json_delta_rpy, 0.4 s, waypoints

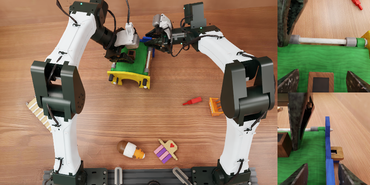R 486 -6 135, 15 92 -35, 99 -17 -2, 37. L 426 54 133, -12 -67 -73, -99 17 1, 60. Camera 50 10 786, 33 3 -94, -1 -100 -4

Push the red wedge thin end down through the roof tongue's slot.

{"right": {"position": {"x": -32.1, "y": -65.5, "z": 20.2}, "rotation": {"roll": -11.0, "pitch": 0.2, "yaw": -2.2}}, "left": {"position": {"x": 3.7, "y": 11.4, "z": 49.4}, "rotation": {"roll": 0.6, "pitch": -1.5, "yaw": 0.1}, "grip": 0.66}}
